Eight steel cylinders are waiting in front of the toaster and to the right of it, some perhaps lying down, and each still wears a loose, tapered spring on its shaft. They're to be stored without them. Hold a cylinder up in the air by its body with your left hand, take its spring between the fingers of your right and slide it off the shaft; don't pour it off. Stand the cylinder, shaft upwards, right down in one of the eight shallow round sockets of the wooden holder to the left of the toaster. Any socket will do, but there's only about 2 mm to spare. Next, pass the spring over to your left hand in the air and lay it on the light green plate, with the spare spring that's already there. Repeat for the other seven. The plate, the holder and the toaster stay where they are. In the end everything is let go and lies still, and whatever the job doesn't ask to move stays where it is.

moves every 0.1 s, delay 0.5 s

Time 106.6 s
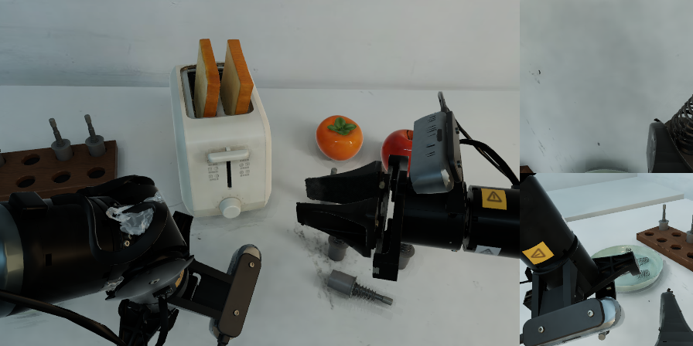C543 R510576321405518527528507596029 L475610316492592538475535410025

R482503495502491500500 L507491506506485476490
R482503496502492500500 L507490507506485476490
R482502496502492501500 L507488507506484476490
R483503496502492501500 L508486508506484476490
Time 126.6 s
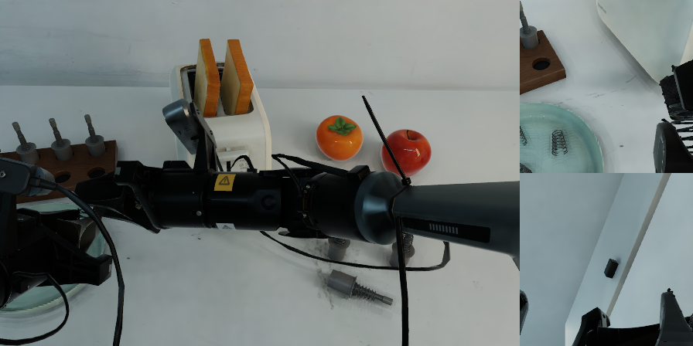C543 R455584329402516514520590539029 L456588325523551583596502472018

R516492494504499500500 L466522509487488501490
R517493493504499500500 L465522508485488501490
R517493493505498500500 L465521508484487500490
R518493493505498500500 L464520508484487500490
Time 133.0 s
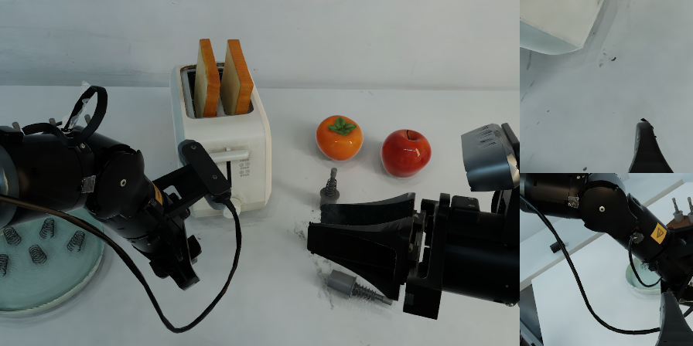C543 R513566304408518536540537584029 L481611333515593534549523416039

R516507496508504495500 L541493494501524508500
R515507494508504495500 L541492494502524509500
R514507493508503496500 L540491494502524509500
R513507493507503496500 L540491494502524509500
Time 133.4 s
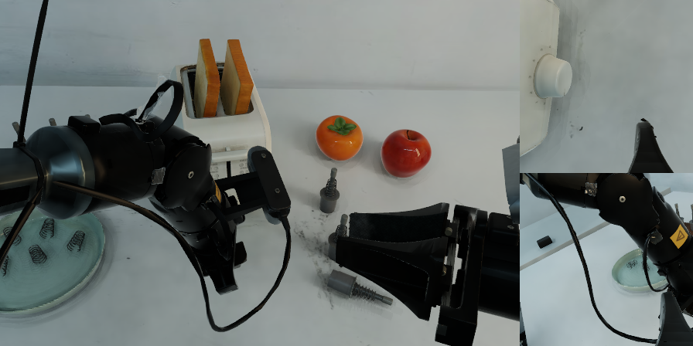C543 R518567302410518541544527586029 L495610332517594530523526406039

R512507494506503496500 L537492494501522508500
R508505496504502497500 L526494495501516506500
R506504497503501498500 L521496496501513506500
R504504498502501498500 L519497497501511505500
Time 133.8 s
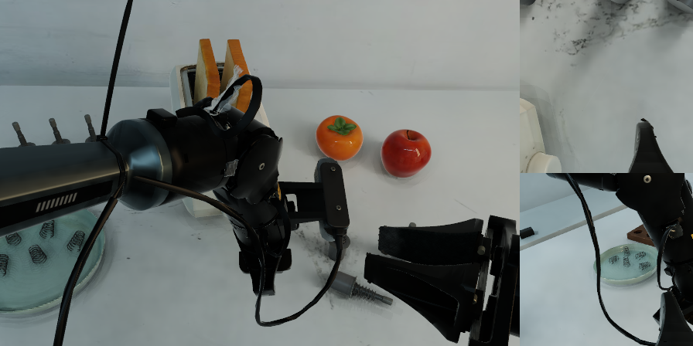C543 R524569299413518546549516586029 L510608331517595526495527404039

R504503498 L518498497501511505500
R503503498501501499500 L515498497502509504500
R503503499 L512497497502508503500
R503503499501501499500 L509499499501506502500
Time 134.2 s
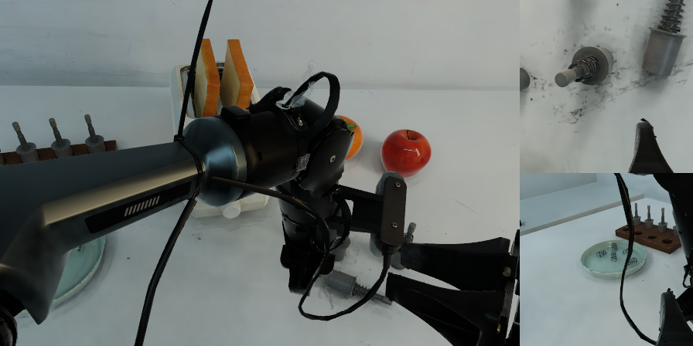C543 R527570298415518549551508586029 L521607329515596523473526407039

R503503499 L507500500501504502500
R503503499502501499500 L506502500501503502500
R503504499 L507503500501503502500
R503503499502501499500 L507502500501504502500
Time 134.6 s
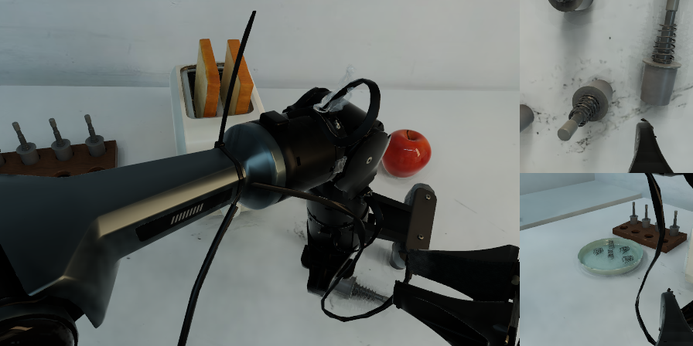C543 R528571296415518550552505586029 L527608328514597521462525411039

R502502500 L505500500501503501500
L502498500
R501500502 L501496500
R501500502 L501496500
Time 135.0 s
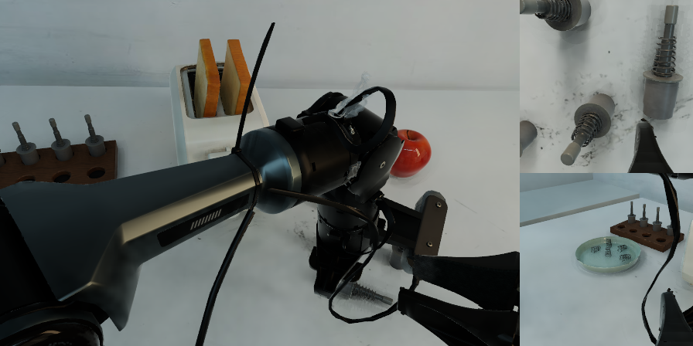C543 R529572296416518551552502585029 L528610328514597521459525412039

R501500502 L501496500
L501496500
L501496500
L500496500
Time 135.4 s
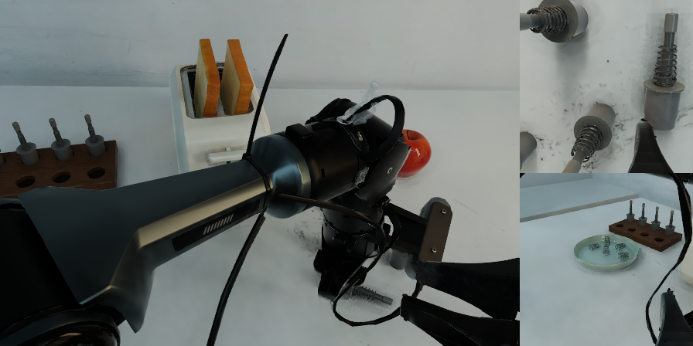C543 R530572295416518551552500585029 L529611328513597520457524413039

L500497501
L500498501
hold
hold
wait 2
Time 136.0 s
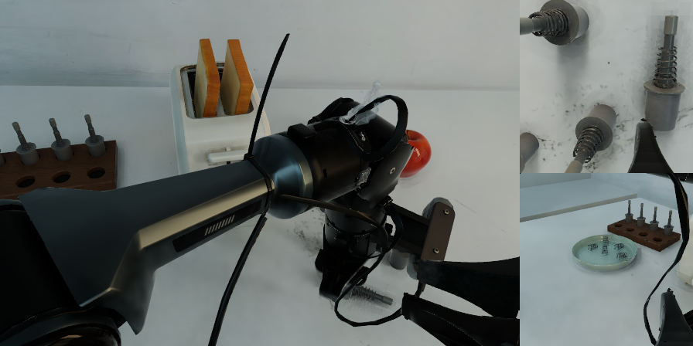C543 R530572296416518551552500585029 L530610328513597521457525413039

L500510503
L501521506
L502531508
L502540509
L501536508
L501528507
L500517506
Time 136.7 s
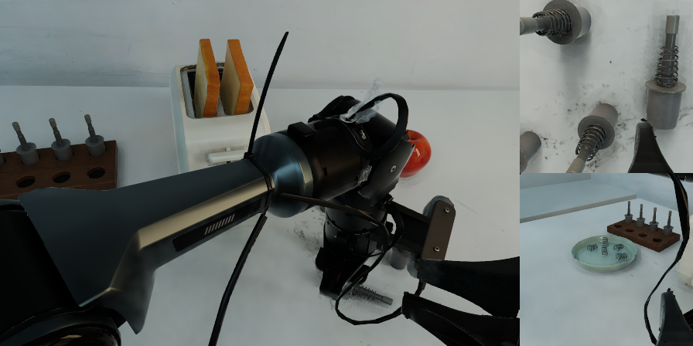C543 R530572296416518552553500585029 L530612329514597521457525414039

L499511505
L499507504500499500461
L498506503500499500461
L497506503500499500476
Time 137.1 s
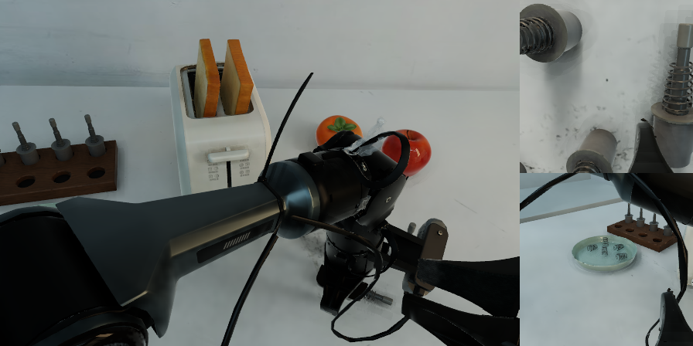C543 R530572296416518552553500585029 L531621330513597521456524414039

L498506503500499500477
L498506503500499500477
L494498501500500501490
L491491500
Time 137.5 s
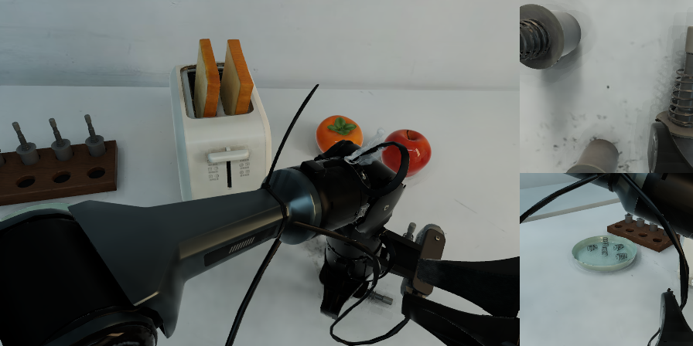C543 R530572296416518552553500585029 L532622330513597521456525414024

L478489495499503503490
L466487490498505504490
L459488486498507505490
L459489484498507504490
L461491482497508503490
L464490483498509502490
L466490483497511502490
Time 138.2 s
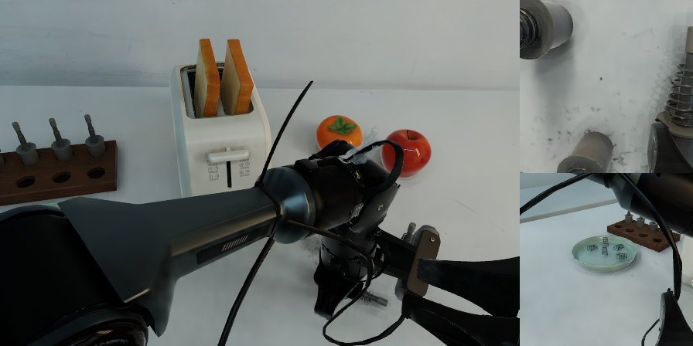C543 R530572296416518552553500585029 L527622329512597520453523415024

L466490483496513502490
L465490484495515502490
L464490485494516503490
L465491484493515502490
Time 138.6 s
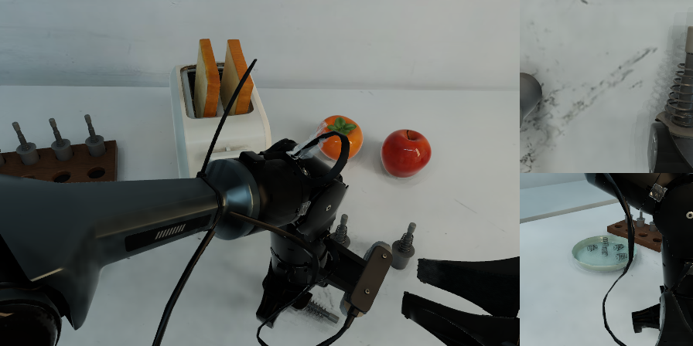C543 R530572296416518552553500585029 L511622323505599515444515419024

L469492484494512502490
L474492485495509501490
L481496487496507500490
L486499489496505499490
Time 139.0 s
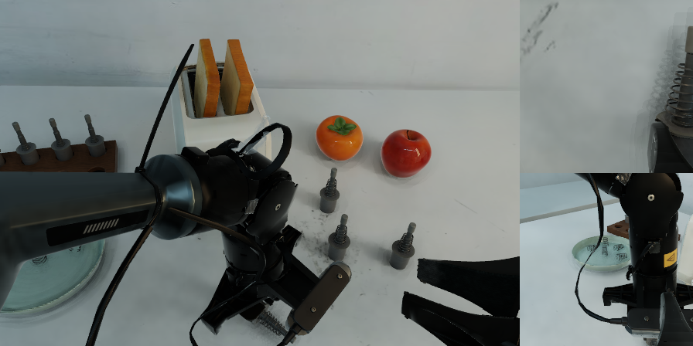C543 R530572296416518552553500585029 L499621319503600509431509428024

L490500490497504499490
L493500492498502498490
L497497495
L500498497499501498490
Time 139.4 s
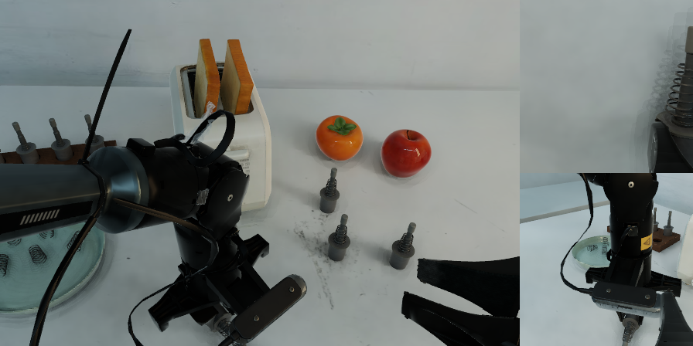C543 R530572296416518552553500585029 L489620316501600503423503437024

L501500498
L501502498
L501503497
L501504497
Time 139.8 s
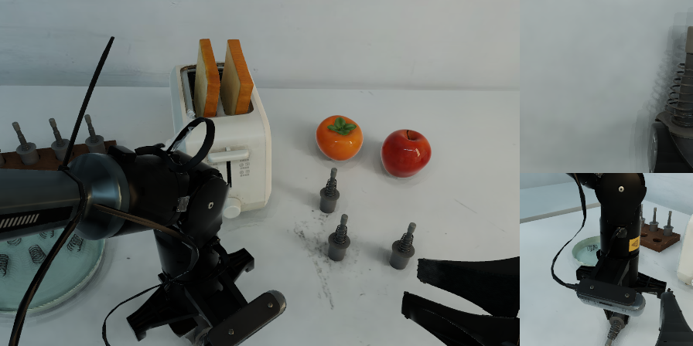C543 R530572296416518552553500585029 L485623313500600500420500440024

L500504497
L500504497
L500504497
L501504497
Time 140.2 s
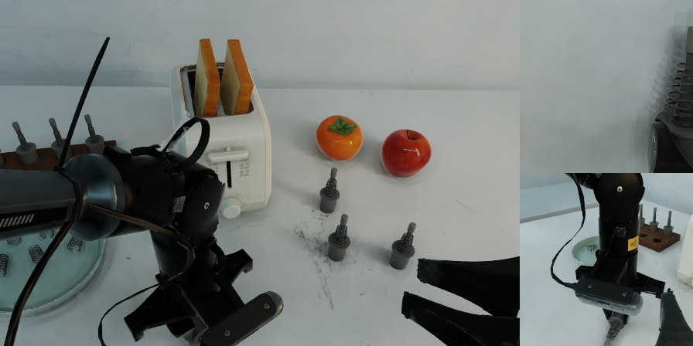C543 R530572296416518552553500585029 L485623313500600500419500441024

L501504497
L500504497
L500504497
L501504497
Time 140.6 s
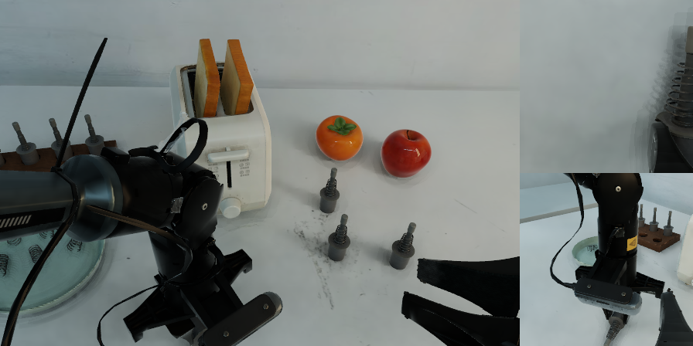C543 R530572296416518552553500585029 L485623313501600500419501441024

L501504497
L500504497499499499517
L500504498499499499517
L501504497502500502514
L502502496505500505500
L500500496508500508500
L500498498511500510500
L500496500513499510500
L500494501514499510500
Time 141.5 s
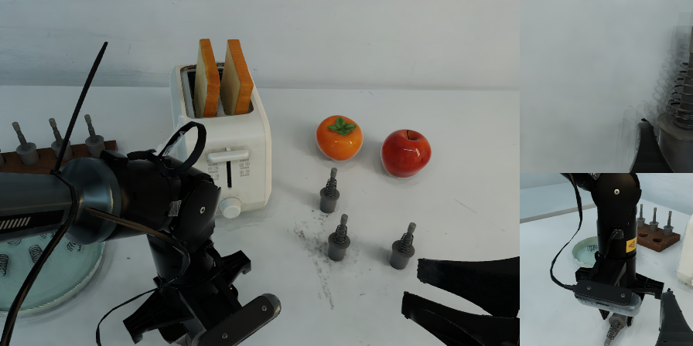C543 R530572296416518552553500585029 L485624313502600501420502441040

L500493501514499509500
L500493502514499509500
L500493502514499509500
L500494502513499509500
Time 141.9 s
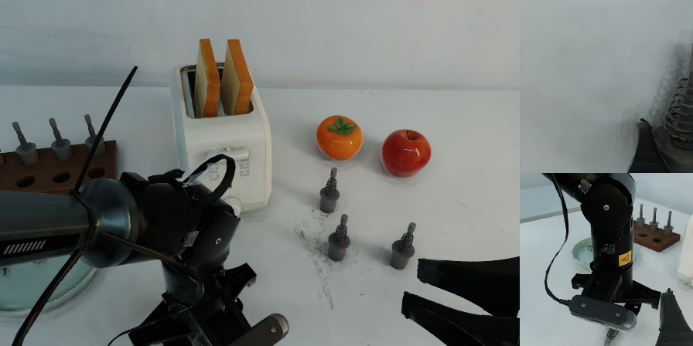C543 R530572296416518552553500585029 L485626312491599510419499441040

L499496502513500509500
L497498502512499509500
L496499501510499509500
L496499501509499508500
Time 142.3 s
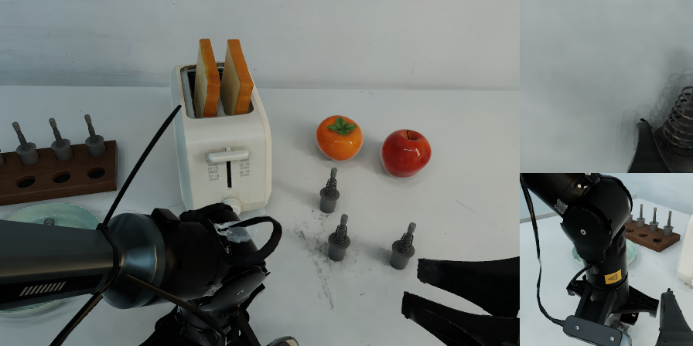C543 R530572296416518552553500585029 L485625312481595524420499440040

L496498501506499505500
L497497501504499504500
L497497501502500503500
L497497500502500503500
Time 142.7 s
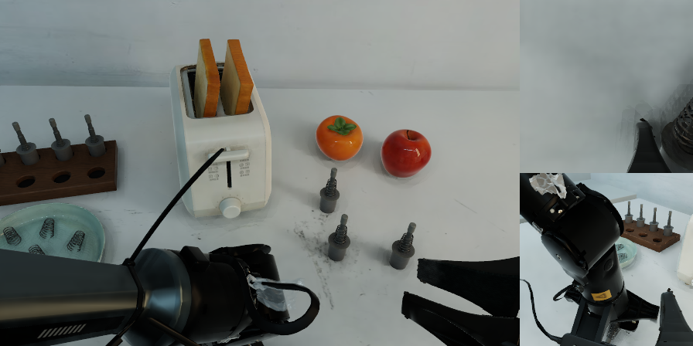C543 R530572296416518552553500585029 L486625312474589537419501441040

L498497500
L498497500
L498498500501500502460
L498498500501500501460
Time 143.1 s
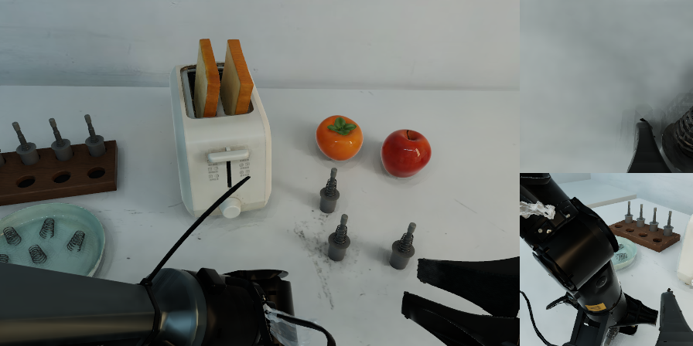C543 R530572296416518552553500585029 L485625313472587540420501441040

L499499500500500501476
L499499500500500500475
L500499500500500500475
hold
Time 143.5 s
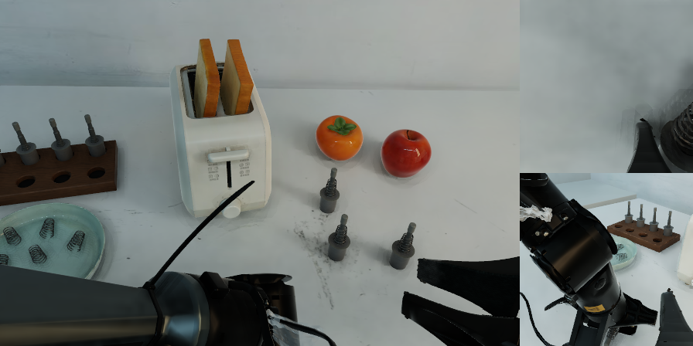C543 R530572296416518552553500585029 L485625313470586541419500441026

hold
hold
hold
R496500501499498500500 L499491501500498499490
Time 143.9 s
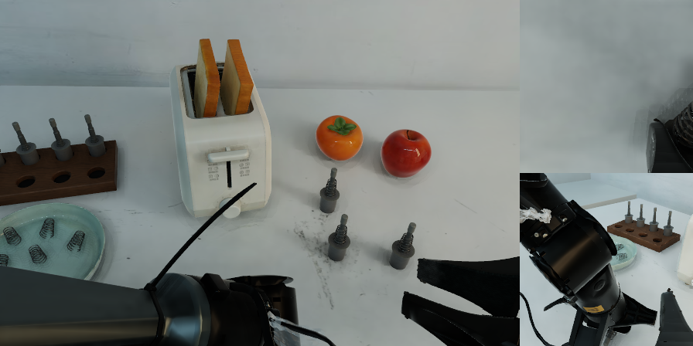C543 R530572296416518552553500585029 L485625312470586541419500441026

R492500501499496500500 L499483501501497497490
R490499502499494500500 L499476500502492492490
R488499503499493500500 L501470501503489487490
R487499504500493500500 L501472501503486483490
R486499504500493500500 L501475502503484481490
R485499506500492500500 L501480502503483480490
R485499507500492500500 L502484502503483479490
R484500507500492500500 L503487502503483479490
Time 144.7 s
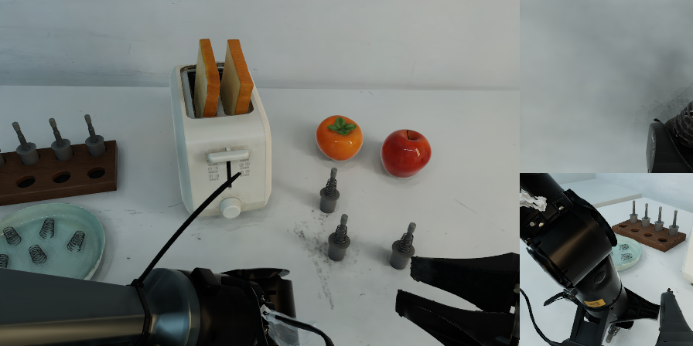C543 R528572296414518548549503587029 L484620312471587540422503437026

R483501506500492500500 L504487502503483478490
R483501506500492500500 L505488502503483478490
R483501506500492500500 L506488503503484477490
R484501506500492500500 L507489503503484477490
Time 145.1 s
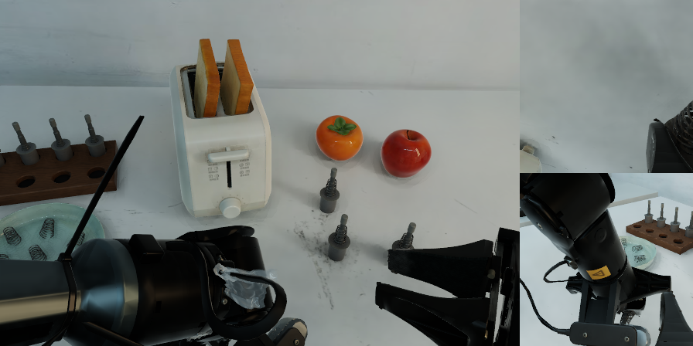C543 R523572299411519540542504591029 L483613312481590539439520424026

R484502506500493501500 L507490503503484477490
R484503506500493501500 L507490504503484477490
R483504506500493501500 L507490504503484477490
R484504506500493501500 L507491504503484477490
